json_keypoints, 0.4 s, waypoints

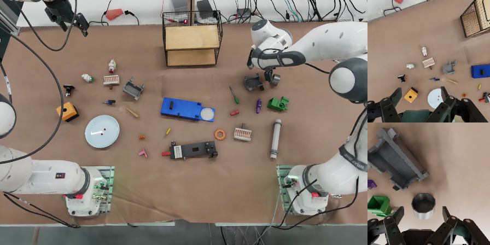R 565 -451 66, -16 -47 -87, 95 -31 0, 83. L 574 487 398, -1 5 -100, -28 -96 -5, 83. Camera -57 34 1055, 33 2 -94, -1 -100 -2
{"right": {"points": [584.4, -393.9, 169.8, 516.3, -434.6, 66.0, 614.5, -466.6, 65.6]}, "left": {"points": [576.2, 480.6, 517.9, 560.1, 437.7, 395.6, 588.7, 536.7, 400.6]}}

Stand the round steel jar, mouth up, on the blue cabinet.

{"right": {"points": [575.5, -412.2, 135.1, 507.4, -453.0, 31.4, 605.5, -485.0, 30.8]}}
